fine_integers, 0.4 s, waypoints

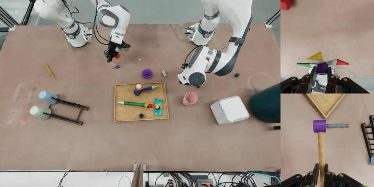R 276 -215 119, 42 -42 -81, 59 -55 59, 11. L 342 361 152, -66 27 -70, -27 -96 -11, 22. Camera 829 28 933, -34 -2 -94, 0 100 -2
27569,-21477,11909,23298,10092,3039,1113,34237,36065,15165,-27019,3119,10907,2184

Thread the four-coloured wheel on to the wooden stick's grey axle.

28496,-15102,13461,21416,9803,4032,34,35380,29421,16787,-27429,104,11988,9
